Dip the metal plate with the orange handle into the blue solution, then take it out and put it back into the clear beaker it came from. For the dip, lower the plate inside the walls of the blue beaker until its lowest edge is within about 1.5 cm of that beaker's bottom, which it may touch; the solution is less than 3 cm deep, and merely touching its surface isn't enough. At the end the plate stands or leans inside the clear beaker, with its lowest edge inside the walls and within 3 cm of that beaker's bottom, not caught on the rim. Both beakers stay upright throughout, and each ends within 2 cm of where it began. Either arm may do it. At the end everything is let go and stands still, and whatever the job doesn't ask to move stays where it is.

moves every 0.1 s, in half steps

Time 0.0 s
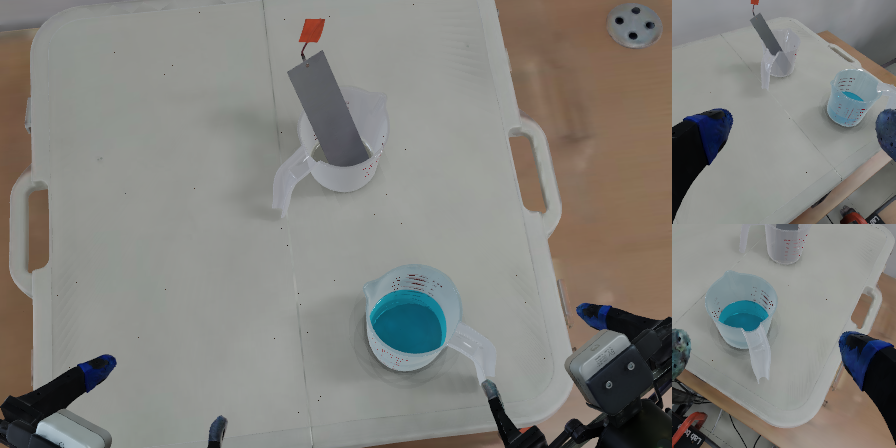C567 R538684300450545574581493559094e573640213 L466671290547525585588494453094e441637195

R483500524498504498477
R462498548498506498477
R456492549502504502487
R456490551502504502500
R455494555498506500500
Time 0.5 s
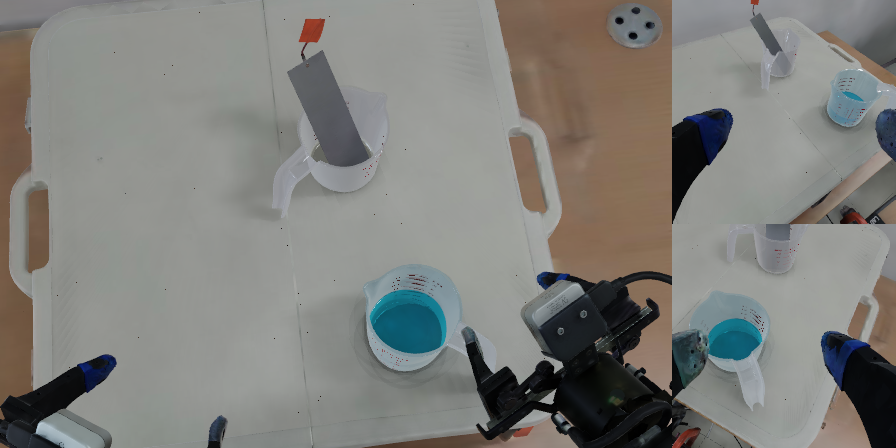C567 R532684310456548576583491555071e569648220 L466671290547525585588494453094e441637195

R448490562498506500500
R463492540
R463492540502502502500
R460498550498506500500
R448492562498506500500
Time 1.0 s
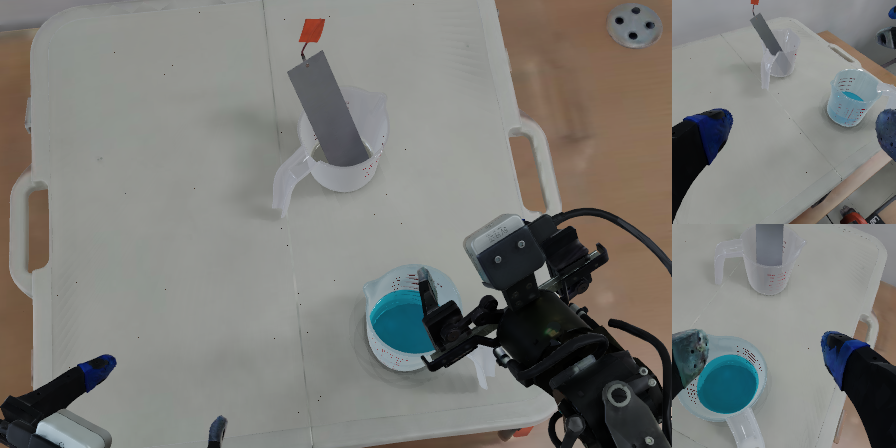C567 R525684321461550577586489551071e563656231 L466671290547525585588494453094e441637195

R463490542
R463492540500502502500
R460500550496506500500
R448494560498506500500
R463492540
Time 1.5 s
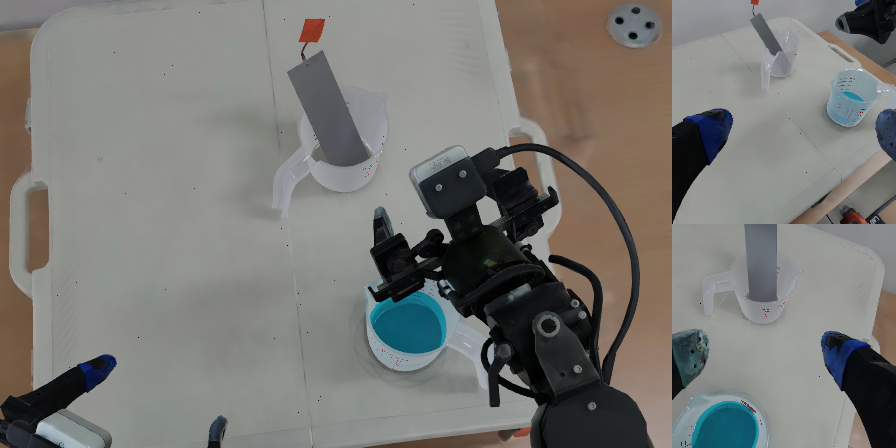C567 R516682335466551579588488546071e553660245 L466671290547525585588494453094e441637195

R463498538498502502500
R462504550496506498500
R453500557
R463496540500502502500
R472504531498502500500
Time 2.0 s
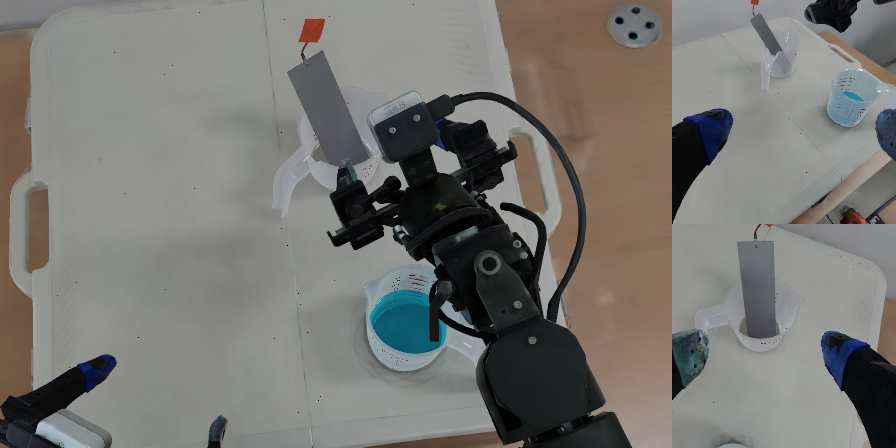C567 R509684346471553579590487542071e545660256 L466671290547525585588494453094e441637195

R474508529498502500500e495490540
R474506529e499488540
R479506524500500498500
R490508519
R486506512
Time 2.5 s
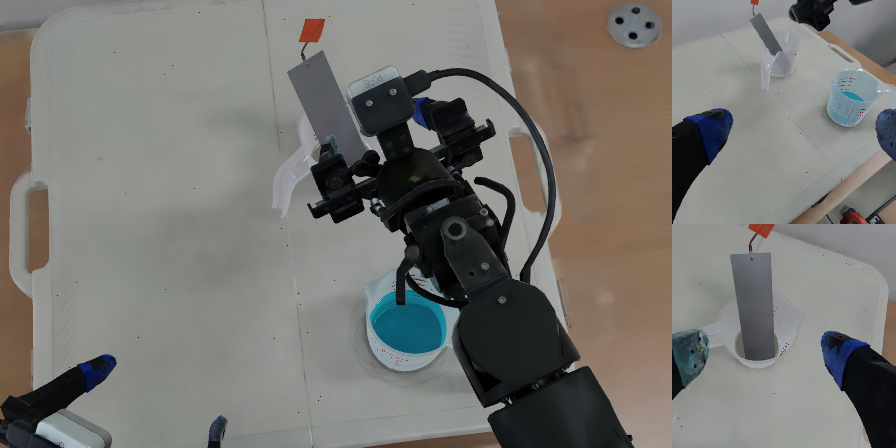C567 R506686352473554580591487539071e544658263 L466671290547525585588494453094e441637195

R483502510498500500500
R483502510e503490523
R483502510e505490523
R487502510
R499504508
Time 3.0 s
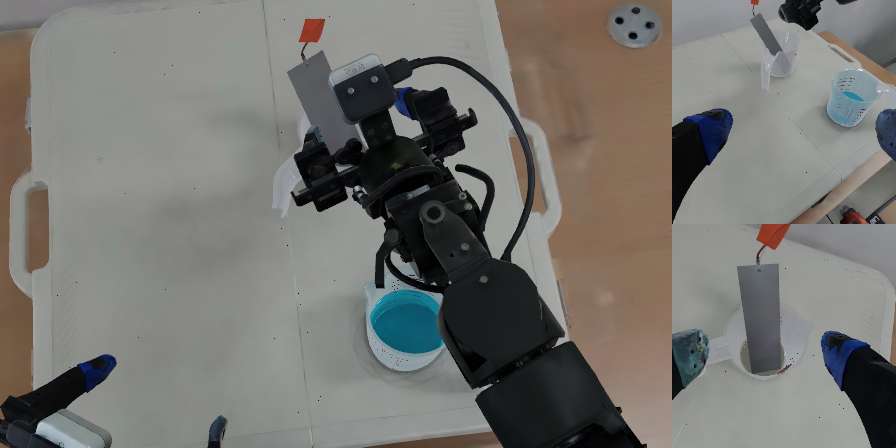C567 R503686355473554580591487539071e543656267 L466671290547525585588494453094e441637195

R496500502
R494500497
R494500497
R494500497
R494500497
R494500499
R496500500
